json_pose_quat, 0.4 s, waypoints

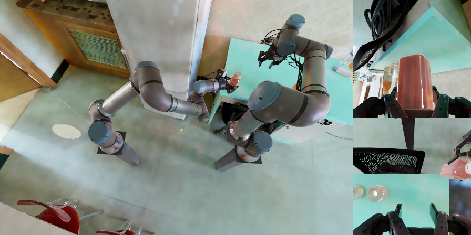R 486 -507 274, 0 0 -100, 21 98 0, 58. L 430 -349 155, 40 -85 -35, 90 43 0, 66. Camera -278 13 1130, 40 1 -92, 6 -100 1
{"right": {"position": [0.486, -0.507, 0.274], "rotation": [0.000, 0.104, 0.995, 0.000], "gripper": 0.058}, "left": {"position": [0.430, -0.349, 0.155], "rotation": [0.483, 0.438, 0.694, -0.305], "gripper": 0.066}}

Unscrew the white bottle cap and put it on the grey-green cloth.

{"right": {"position": [0.486, -0.510, 0.274], "rotation": [0.001, 0.104, 0.995, -0.001]}, "left": {"position": [0.480, -0.491, 0.103], "rotation": [0.485, 0.441, 0.690, -0.306], "gripper": 0.027}}
